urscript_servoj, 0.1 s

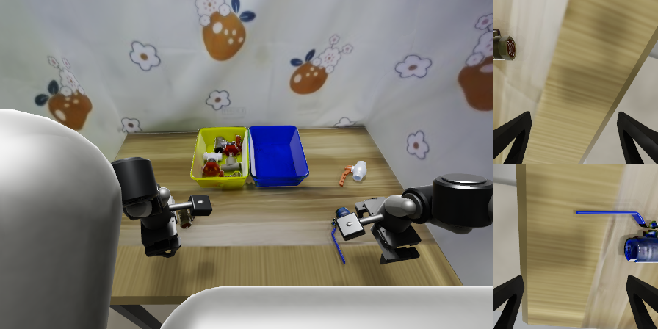R joints -37 84 -70 -140 -21 39 -54, 322 -226 122, 0 0 -100, 99 16 0, 89. L joints -35 79 -63 -138 8 63 -37, 329 241 121, -1 0 -100, -94 -33 0, 74. Torso joints 656. Base. Camera 65 59 638, 69 0 -72, 0 -100 0
servoj([-0.6428, 1.4696, -1.2261, -2.4495, -0.3600, 0.6809, -0.9488]) # right
rq_move(3) # right
servoj([-0.6149, 1.3795, -1.1062, -2.4162, 0.1478, 1.0966, -0.6493]) # left
rq_move(46) # left
set_torso([0.656])
set_base([0.000, 0.000, 0.0000])

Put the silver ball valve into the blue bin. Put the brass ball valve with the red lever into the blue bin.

rq_move(43) # left
set_base([0.010, -0.001, 0.0005])
